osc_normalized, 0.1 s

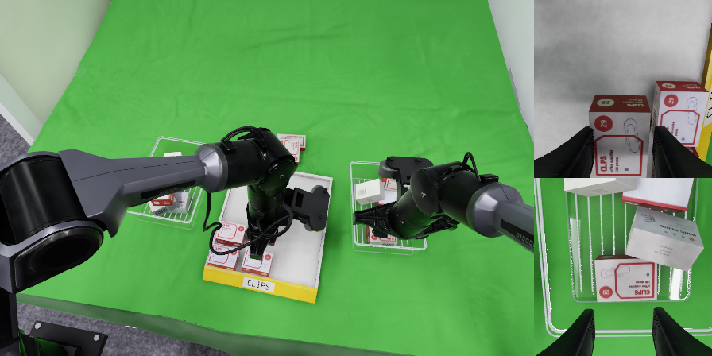R 303 -222 76, 16 2 -99, 8 -100 -1, 37. L 273 1 77, 0 0 -100, -100 6 0, 37. Camera 12 -38 689, 51 8 -85, 15 -99 0

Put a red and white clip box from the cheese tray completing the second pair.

[0.006, -0.004, -0.021, -0.008, 0.078, -0.002, -0.38, 0.002, -0.007, -0.018, 0.000, 0.000, 0.000, 0.46]
